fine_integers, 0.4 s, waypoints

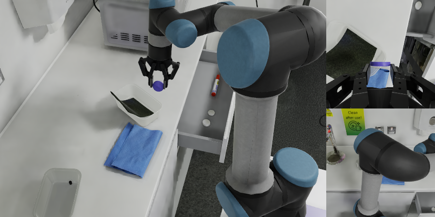R 464 -242 154, 0 15 -99, -98 -17 -2, 36. Camera 128 665 1041, 23 -65 -72, -94 -33 0
46377,-24184,15373,-23170,19453,1492,3567

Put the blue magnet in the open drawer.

38395,-41562,12395,-21970,19554,2906,0
